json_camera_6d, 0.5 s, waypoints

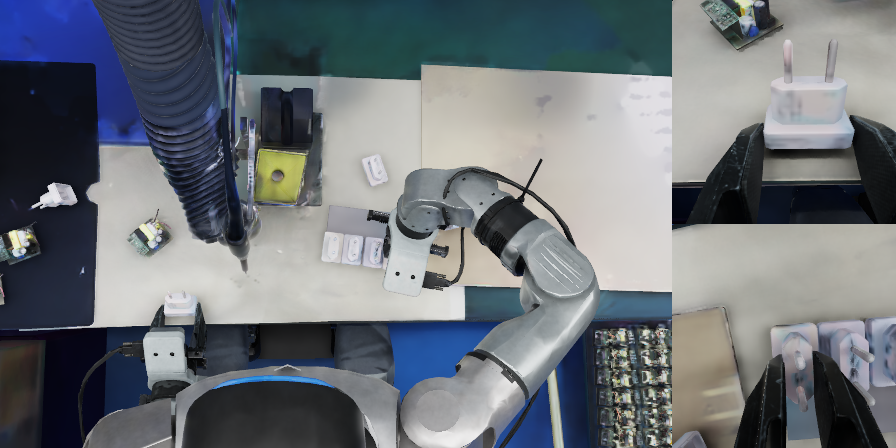R 84 44 839, -14 44 89, -97 -22 -4, 13. L -218 123 824, -5 -81 59, 100 -1 8, 43. Camera 857, 8 -10 -99
{"right": {"position": [0.084, 0.044, 0.839], "rotation": [-0.180, 0.870, -0.460, -0.974, -0.223, -0.042], "gripper": 0.013}, "left": {"position": [-0.218, 0.123, 0.824], "rotation": [0.061, -0.588, -0.806, 0.997, -0.007, 0.081], "gripper": 0.043}}

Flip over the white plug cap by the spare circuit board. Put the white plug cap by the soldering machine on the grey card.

{"right": {"position": [0.085, 0.044, 0.838], "rotation": [-0.179, 0.870, -0.459, -0.974, -0.222, -0.041], "gripper": 0.028}, "left": {"position": [-0.218, 0.122, 0.824], "rotation": [0.057, -0.596, -0.801, 0.997, -0.008, 0.078], "gripper": 0.059}}
